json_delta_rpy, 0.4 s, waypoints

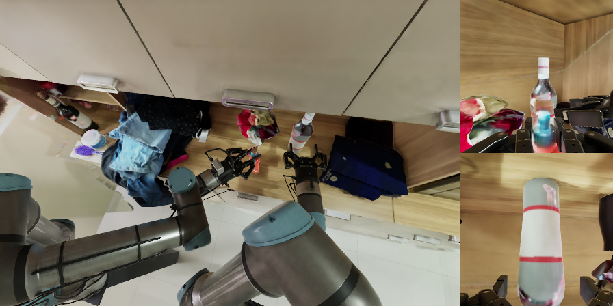R 665 -442 162, 97 13 -21, -14 99 0, 87. L 581 -271 202, 70 -71 -10, -71 -71 0, 30. Camera 306 -318 876, 35 19 -92, 22 -97 -12

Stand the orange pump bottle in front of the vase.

{"right": {"position": {"x": 0.4, "y": 0.8, "z": 0.7}, "rotation": {"roll": -0.1, "pitch": -0.1, "yaw": -0.8}, "grip": 1.00}, "left": {"position": {"x": -0.7, "y": 1.5, "z": -5.4}, "rotation": {"roll": 0.5, "pitch": 0.5, "yaw": 0.8}, "grip": 0.70}}
